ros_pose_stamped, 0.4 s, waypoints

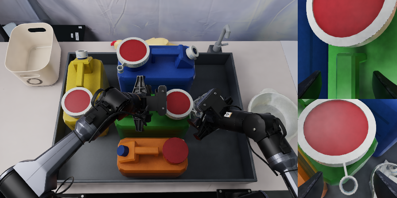R 263 -146 241, 43 46 -78, 72 -69 -1, 60. L 304 7 240, 37 -37 -85, -91 3 -41, 61. Camera 2 23 920, 42 -2 -91, -2 -100 1
right_pose: {position: {x: 0.2631, y: -0.1464, z: 0.2414}, orientation: {x: -0.867, y: -0.369, z: -0.306, w: 0.134}}
right_gripper: {position: 0.0604}
left_pose: {position: {x: 0.3041, y: 0.0067, z: 0.2397}, orientation: {x: -0.640, y: 0.719, z: -0.271, w: 0.017}}
left_gripper: {position: 0.0607}

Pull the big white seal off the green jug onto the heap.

right_pose: {position: {x: 0.2631, y: -0.1464, z: 0.2414}, orientation: {x: -0.866, y: -0.371, z: -0.308, w: 0.129}}
right_gripper: {position: 0.0182}
left_pose: {position: {x: 0.3040, y: 0.0066, z: 0.2398}, orientation: {x: -0.640, y: 0.719, z: -0.272, w: 0.016}}
left_gripper: {position: 0.0190}
